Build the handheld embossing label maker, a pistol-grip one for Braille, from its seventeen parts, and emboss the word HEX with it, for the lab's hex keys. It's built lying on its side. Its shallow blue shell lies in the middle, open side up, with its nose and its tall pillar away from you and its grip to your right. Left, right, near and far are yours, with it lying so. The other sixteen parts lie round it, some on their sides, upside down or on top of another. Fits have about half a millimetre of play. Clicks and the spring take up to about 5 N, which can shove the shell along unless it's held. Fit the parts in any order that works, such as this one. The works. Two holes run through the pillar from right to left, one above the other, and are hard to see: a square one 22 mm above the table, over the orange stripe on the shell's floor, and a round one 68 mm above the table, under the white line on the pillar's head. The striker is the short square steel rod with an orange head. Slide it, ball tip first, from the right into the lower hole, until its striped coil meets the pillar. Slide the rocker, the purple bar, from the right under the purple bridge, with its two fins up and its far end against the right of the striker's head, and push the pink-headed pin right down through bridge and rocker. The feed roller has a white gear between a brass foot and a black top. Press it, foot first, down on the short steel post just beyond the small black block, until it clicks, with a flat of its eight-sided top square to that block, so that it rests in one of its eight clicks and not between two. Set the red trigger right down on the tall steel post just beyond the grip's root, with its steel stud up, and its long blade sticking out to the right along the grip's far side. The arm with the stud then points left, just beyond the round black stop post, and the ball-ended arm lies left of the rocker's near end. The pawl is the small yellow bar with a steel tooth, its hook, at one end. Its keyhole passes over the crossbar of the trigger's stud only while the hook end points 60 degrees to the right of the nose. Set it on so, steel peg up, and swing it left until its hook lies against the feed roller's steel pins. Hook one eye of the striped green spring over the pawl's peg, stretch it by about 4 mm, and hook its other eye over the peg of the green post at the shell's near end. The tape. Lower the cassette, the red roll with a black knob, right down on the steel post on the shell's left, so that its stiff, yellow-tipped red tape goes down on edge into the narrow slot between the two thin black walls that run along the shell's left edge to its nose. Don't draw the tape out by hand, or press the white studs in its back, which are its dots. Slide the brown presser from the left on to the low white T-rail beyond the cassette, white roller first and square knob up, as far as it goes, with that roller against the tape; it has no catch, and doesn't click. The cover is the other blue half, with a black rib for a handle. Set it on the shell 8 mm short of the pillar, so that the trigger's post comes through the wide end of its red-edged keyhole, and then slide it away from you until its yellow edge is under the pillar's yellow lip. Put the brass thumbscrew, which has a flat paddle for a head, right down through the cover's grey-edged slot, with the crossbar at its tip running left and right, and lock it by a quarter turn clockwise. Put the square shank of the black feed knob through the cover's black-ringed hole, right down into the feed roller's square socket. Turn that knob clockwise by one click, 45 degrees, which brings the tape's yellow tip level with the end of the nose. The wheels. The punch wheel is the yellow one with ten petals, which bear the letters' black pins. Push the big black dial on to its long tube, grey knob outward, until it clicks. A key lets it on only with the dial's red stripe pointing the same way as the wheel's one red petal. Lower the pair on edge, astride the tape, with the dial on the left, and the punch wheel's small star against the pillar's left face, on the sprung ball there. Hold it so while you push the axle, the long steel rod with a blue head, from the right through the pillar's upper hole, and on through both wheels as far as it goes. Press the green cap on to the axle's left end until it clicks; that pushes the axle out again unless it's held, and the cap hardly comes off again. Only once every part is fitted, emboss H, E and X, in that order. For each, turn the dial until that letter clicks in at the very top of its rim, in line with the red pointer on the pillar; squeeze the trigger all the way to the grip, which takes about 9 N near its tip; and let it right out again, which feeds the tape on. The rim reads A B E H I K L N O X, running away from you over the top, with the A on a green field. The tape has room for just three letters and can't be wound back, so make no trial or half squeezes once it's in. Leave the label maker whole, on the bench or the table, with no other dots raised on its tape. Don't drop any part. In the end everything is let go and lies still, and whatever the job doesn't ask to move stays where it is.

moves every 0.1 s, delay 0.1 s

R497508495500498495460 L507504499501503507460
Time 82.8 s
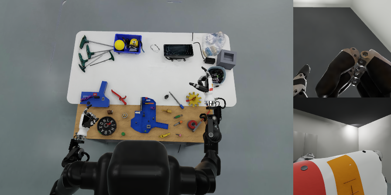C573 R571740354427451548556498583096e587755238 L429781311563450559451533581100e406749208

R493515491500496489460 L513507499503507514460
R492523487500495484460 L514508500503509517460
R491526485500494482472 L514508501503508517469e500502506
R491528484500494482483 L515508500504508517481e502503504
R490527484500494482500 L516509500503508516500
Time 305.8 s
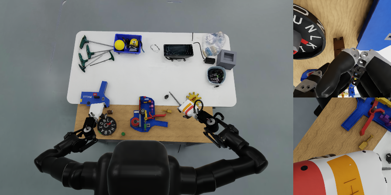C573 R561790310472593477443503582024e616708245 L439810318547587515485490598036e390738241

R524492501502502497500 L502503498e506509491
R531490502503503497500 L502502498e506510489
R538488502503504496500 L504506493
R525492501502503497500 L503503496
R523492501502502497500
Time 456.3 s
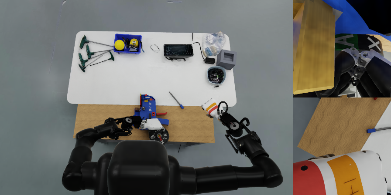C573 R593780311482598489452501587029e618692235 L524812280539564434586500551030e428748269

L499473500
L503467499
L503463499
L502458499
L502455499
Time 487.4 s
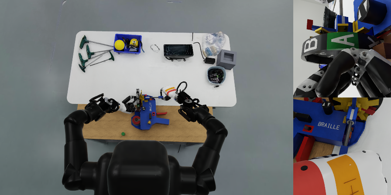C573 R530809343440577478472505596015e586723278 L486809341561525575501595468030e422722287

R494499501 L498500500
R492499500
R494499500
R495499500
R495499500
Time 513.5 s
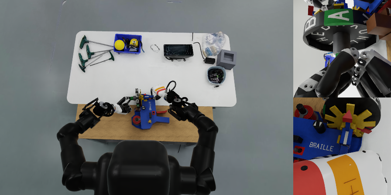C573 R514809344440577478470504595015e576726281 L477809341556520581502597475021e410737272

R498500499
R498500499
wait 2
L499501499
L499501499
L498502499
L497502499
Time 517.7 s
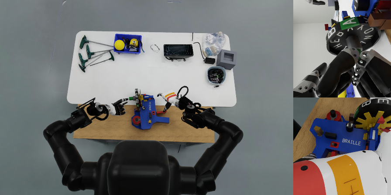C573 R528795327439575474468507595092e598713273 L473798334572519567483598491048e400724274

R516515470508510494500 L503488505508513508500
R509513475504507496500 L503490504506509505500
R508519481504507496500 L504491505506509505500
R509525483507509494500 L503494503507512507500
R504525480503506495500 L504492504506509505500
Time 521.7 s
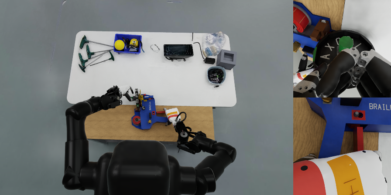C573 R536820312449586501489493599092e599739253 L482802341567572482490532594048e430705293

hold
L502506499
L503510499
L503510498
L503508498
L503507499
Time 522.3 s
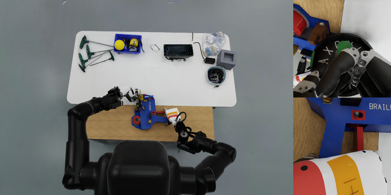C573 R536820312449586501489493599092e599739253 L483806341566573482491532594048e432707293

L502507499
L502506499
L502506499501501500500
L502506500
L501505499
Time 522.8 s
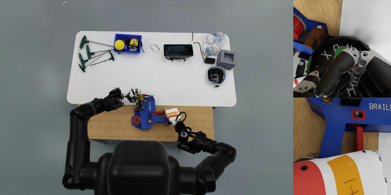C573 R536820312449586501489493599092e599739253 L484809341566573482491531595048e433710292

L501503499
Le496504499
L500500501500500500460e496504499
L496501500499499500460
L497500501500499500472
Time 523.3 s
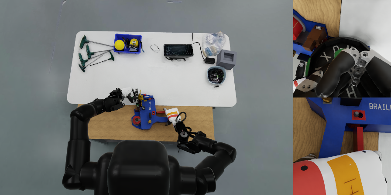C573 R536820312449586501489493599092e599739253 L485810341566573482492531595031e433712292

L498500501500499501477
L498500500500499501477
L499500500500500500477
hold
hold
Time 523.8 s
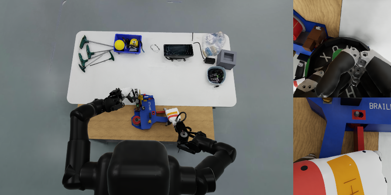C573 R536820312449586501489493599092e599739253 L485810341566573482492531595029e432712292

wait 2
L500500500506500501490
L500500500513500502490
L500500499515499501490
L500500499515499501490
L499500499515500502490
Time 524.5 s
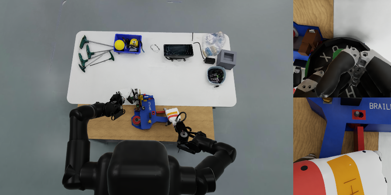C573 R536820312449586501489493599092e599739253 L485810341565576498491511599029e431714291

L500500498516500502490
L502501497515500501490e489525491
L504501497515500501490e474541482
L498504496514499500490
L493507495514498501490e476550468
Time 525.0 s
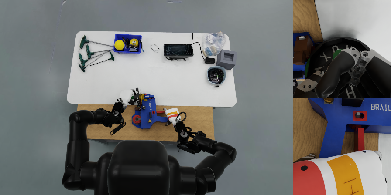C573 R536820312449586501489493599092e599739253 L486808342563576517493484599029e428723287

L493507495514498501490e485546466
L494508494514498501490
L498507494507499500490
L501505495
L503501498500500499531
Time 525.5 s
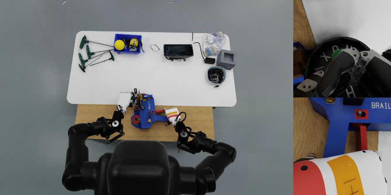C573 R536820312449586501489493599092e599739253 L484810341561572534491464593029e421740275

L503500498500500499531
L503500498500500499521
L504499498500501499506
L503500498
L502500499
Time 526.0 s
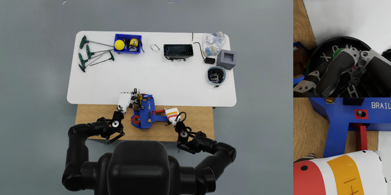C573 R536820312449586501489493599092e599739253 L484810341561571534491464593047e421741275

hold
hold
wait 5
R498500505499499500487
R497499508499498500487
R497498508500498500493
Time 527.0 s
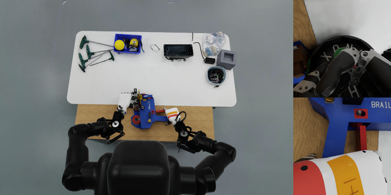C573 R536821313449586499488494599087e599739253 L484810340562571534492464593048e421741275

R497498502501499500487
R497497499501500500487
R496498496500500501481e501506491
R495498495500499501486e501506489
R496498494500500501481
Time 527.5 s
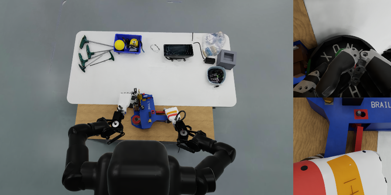C573 R536820312450587499487494599060e599740253 L484810340562571534492464593048e421741275

R496499494501500501489
R497498497501499501484
R497499498500499501486
R497499498500499501486e500504494
R498498499500499500486e500504494
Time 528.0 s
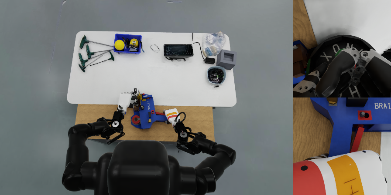C573 R535820311450586499487494599048e599741250 L484810340562571534492464593048e421741275

R497499499
R497499500
R497499500
R497499500
R498499500
R498499500
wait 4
R498499501501501501514
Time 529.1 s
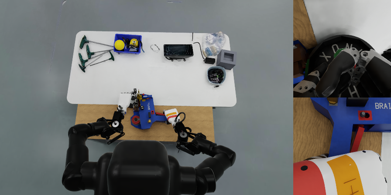C573 R535820310450586499487494599047e599742249 L484810340562571534492464593048e421741275

R497499501501501501514
R498499503500501500520
R500499505500501500514
R502500506500500500521e498505495
R504501507500500499516e498506494
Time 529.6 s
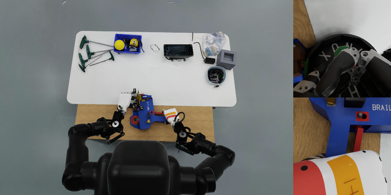C573 R533820311449586499487494599063e599742249 L484810340562571534492464593048e421741275

R505503504500502499521
R506504502500502499515
R507505501499501499512
R507504502499501499508
R507503503500502499505e499503495
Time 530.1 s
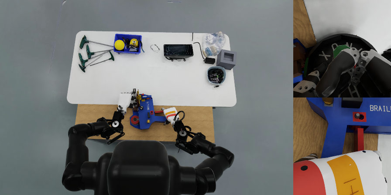C573 R533820312448586498486493599090e598744248 L484810340562571534492464593048e421741275

R506502502e499503494
R505503499
R505503500
R505502500
R504502500
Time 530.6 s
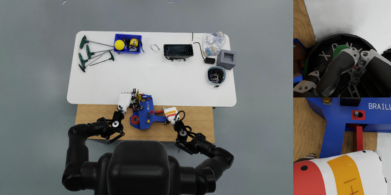C573 R534820313449586499487493599091e598745246 L484810340562571534492464593048e421741275

R503501500
R502501500
hold
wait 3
L498500501498499500500
L495500501497499500500
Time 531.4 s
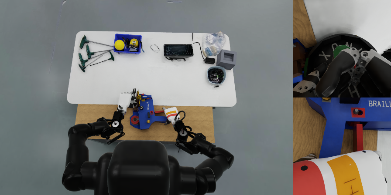C573 R535821313449586499488493599091e598745246 L484810340562571533491464593048e421741274

L493499501497499500500
L494498502e492506491
L495498502498500500500e491508488
L491506496496500501500
L493503498
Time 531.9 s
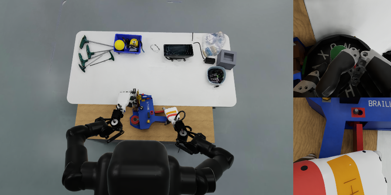C573 R535821313449586499488493599091e598745246 L483810341562572531490468594048e418742272

L497500500
L499500500499500500460
L499500500499500500460
L499500501500500500472
L499500501500500500477
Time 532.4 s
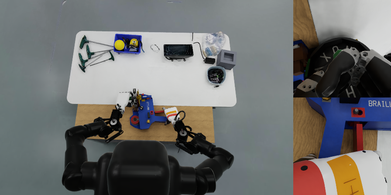C573 R535821313449586499488493599091e598745246 L482810341561573530490470595029e417742272

L499500501500500500477
L499500501500499500477
hold
hold
hold
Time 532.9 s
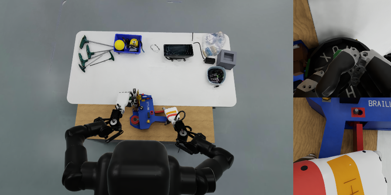C573 R535821313449586499488493599091e598745246 L482810341561573530490470595029e417742272

hold
L500499500494500500490
L500499500488500499490
L499499501486501499490
L499499501485501498490
L499499501485501499490
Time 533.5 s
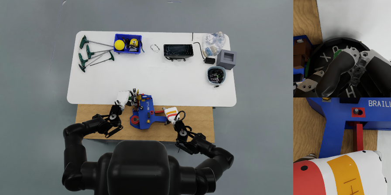C573 R535821313449586499488493599091e598745246 L482810341563576517489487598029e416739274

L499499501486501499490
L499500501486500499490
L499500501486500499490
L500500501485501499490
L500500501485501499490
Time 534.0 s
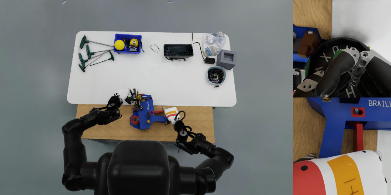C573 R535821313449586499488493599092e598745246 L481810341565576496489514598029e417734279

L500500501486501499490
L500500501486500499490
L500500501492500499490e509489510
Le503492506
L500499501500501500531
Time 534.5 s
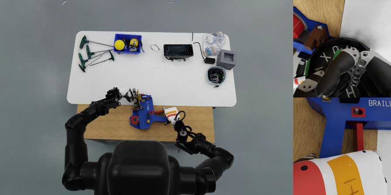C573 R535821313449586499488493599092e598745246 L481810341567572481489535593029e421730283

L500500500500501500531
L500500500500501500521
L502500499500501500506
hold
hold
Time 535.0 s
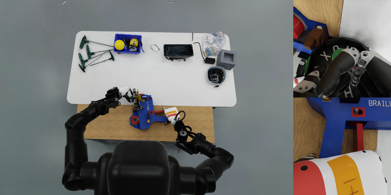C573 R535821313449586499488493599092e597745246 L481809341567572480490535593048e421729283

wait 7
R497499501500500500487
R493499502500500500487
R492497500500500500481
R495497497500500500487
R495497496501499501480e499505491
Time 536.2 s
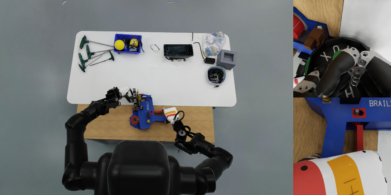C573 R534821313450587499489494599074e597745246 L481810341567572480490535593048e421729283

R495498494500499501486e498506488
R495499494500500502482
R496499494500500501489
R496499495500500501484
R496498496500499501486
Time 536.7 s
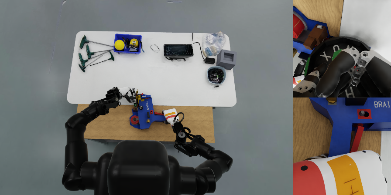C573 R533820310450587500489494599047e597747243 L481810341567572480490535593048e421729283

R497498498500499501487e498504492
R497499499500499501487e498504493
R497499499
R497499499
R497499499
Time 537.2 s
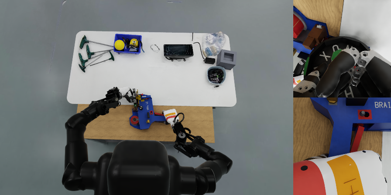C573 R533820310450586499488494599047e596748241 L481810341567572480490535593048e421729283

R497499500
R497499500
R497499500
R498499500
R498499500
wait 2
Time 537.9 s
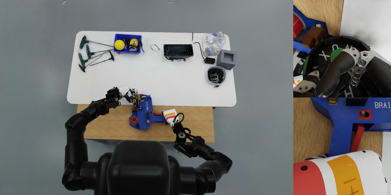C573 R533820309449586499488494599047e596748241 L481810341567572480490535593048e421729283

hold
hold
R498500501501500500515
R496499502501500500515
R498499504500500500520
R501500506500500499514
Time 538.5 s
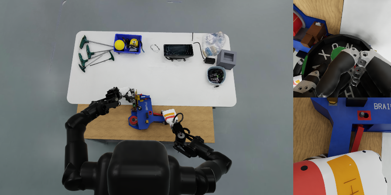C573 R531820310449586499487493599053e596748241 L481810341567572480490535593048e421729283

R503501507500500499520e495505496
R504501507500501500516e495506494
R505503503499502500521
R506505501499501499516
R506505500499501499513
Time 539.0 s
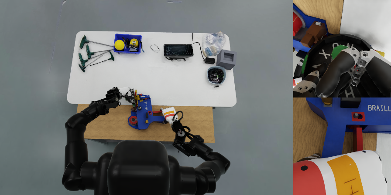C573 R531819312448586499487493599083e594750240 L481810341567572480490535593048e421729283

R506504502500501499508
R505503502e497503496
R505503501e497503495
R505504498
R505504499
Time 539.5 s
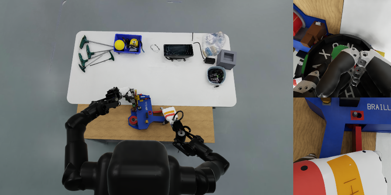C573 R531820313448586500487492599092e593750239 L481810341567572480490535593048e421729283

R505503499
R504502500
R503502500
R502501500
hold
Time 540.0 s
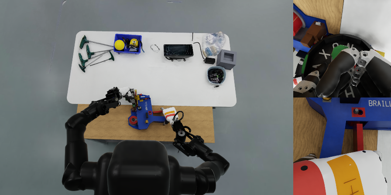C573 R532821313449586499487493599092e593750239 L481810341567572480490535593048e421729283

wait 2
L491498498
L482496496
L479494495507499501500
L482493495513499502500
L489493493515499502500e478493493
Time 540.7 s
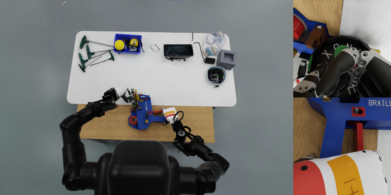C573 R532820313449586499487493599092e593750239 L477807340566574486490527596048e415728282

L493493495517499502500e485493496
L499488500519500501500
L500489499518500501500
L499494495517499502500
L499494495517499502500
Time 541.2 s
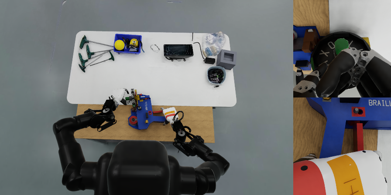C573 R532820313449586499487493599092e593750239 L475802340563577511489494599048e409727279

L501494494517500501500
L502496495516503498500
L501497499509502499500e504499503
L499502498e504497504
L502496503
